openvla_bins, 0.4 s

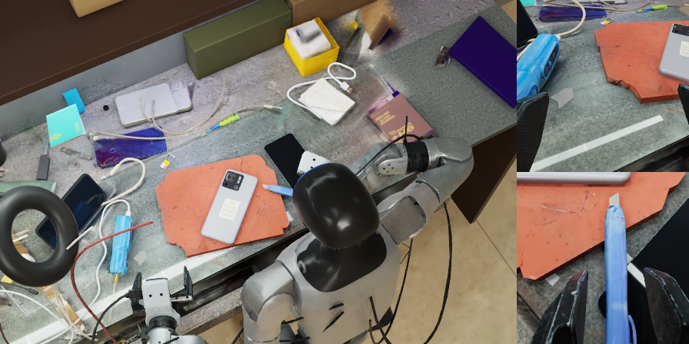R 91 38 1545, -68 17 71, 29 -83 48, 34. L -187 200 1420, -8 -73 68, 99 -11 1, 82. Camera 1431, 0 -47 -88

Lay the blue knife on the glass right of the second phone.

124 131 135 129 128 127 106 128 128 128 128 128 128 255
